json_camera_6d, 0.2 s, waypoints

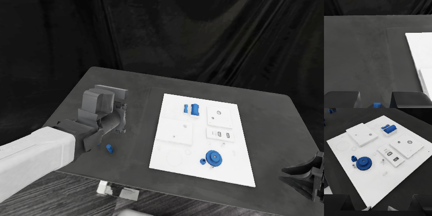R 367 202 414, -58 -12 80, 74 -50 46, 30. L -153 58 533, 12 -19 97, 98 19 -9, 9. Camera 548, 5 -61 -79
{"right": {"position": [0.367, 0.202, 0.414], "rotation": [-0.345, -0.861, -0.375, 0.736, -0.496, 0.461], "gripper": 0.030}, "left": {"position": [-0.153, 0.058, 0.533], "rotation": [0.165, -0.965, -0.204, 0.979, 0.186, -0.088], "gripper": 0.009}}

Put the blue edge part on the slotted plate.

{"right": {"position": [0.367, 0.201, 0.414], "rotation": [-0.346, -0.860, -0.375, 0.736, -0.497, 0.460], "gripper": 0.030}, "left": {"position": [-0.072, 0.067, 0.535], "rotation": [0.223, -0.959, -0.178, 0.960, 0.247, -0.132], "gripper": 0.000}}
